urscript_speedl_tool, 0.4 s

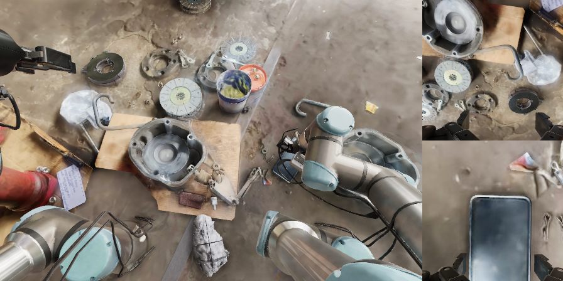R 283 749 225, 0 100 0, -80 0 60, 87. L -349 347 311, 1 88 48, -100 1 1, 88. Camera 744, -3 93 37, 100 3 0

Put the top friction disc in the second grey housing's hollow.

speedl(in_tool([0.000, 0.001, -0.003, 0.00, 0.00, 0.00]), a=5) # right
rq_move(0) # right
speedl(in_tool([0.000, 0.000, 0.000, 0.00, 0.00, 0.00]), a=5) # left
rq_move(0) # left
